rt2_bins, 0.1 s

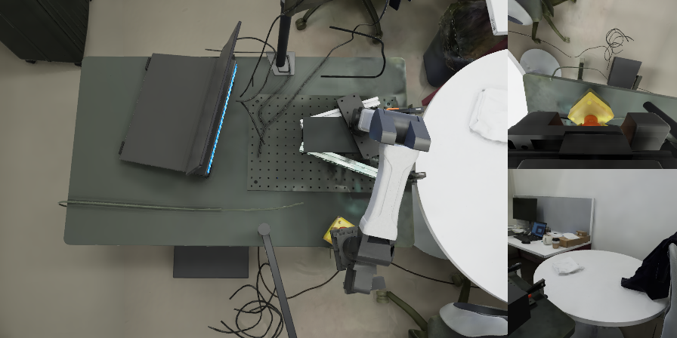R 260 -191 234, -1 1 -100, -22 -98 -1, 37. Camera 217 -417 1300, -18 6 -98, 37 93 -1

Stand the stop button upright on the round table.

0 133 139 129 128 128 135 255
